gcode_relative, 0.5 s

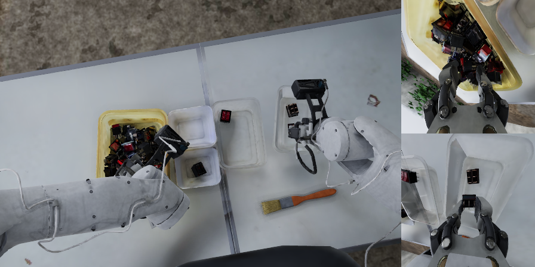R 406 -276 39, 36 17 -92, -6 -98 -20, 27. L 364 121 77, 35 21 -91, -71 -57 -40, 37. Camera 204 2 1078, 22 -4 -97, -18 -98 0

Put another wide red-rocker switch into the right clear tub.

T1 G91 G1 X0.6 Y0.3 Z-8.1 A0.0 B0.0 C0.0 S15.2
T2 G91 G1 X1.2 Y0.5 Z-4.4 A0.0 B0.0 C0.0 S34.9
